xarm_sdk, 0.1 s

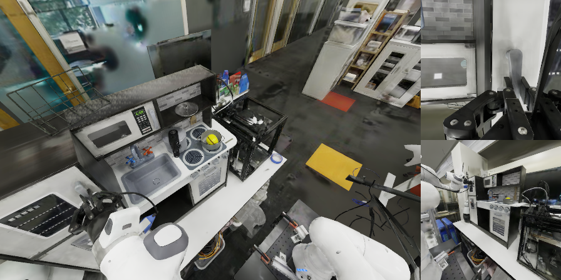R 609 564 525, 98 16 -10, -16 99 1, 16. Camera 222 411 987, 52 -43 -74, -64 -77 -1
arm.set_servo_cartesian([609.4, 564.4, 525.3, 176.8, 84.4, -173.7])
arm.set_gripper_position(153)

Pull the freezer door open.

arm.set_servo_cartesian([576.8, 569.0, 525.1, 177.6, 84.5, -174.9])
arm.set_gripper_position(0)
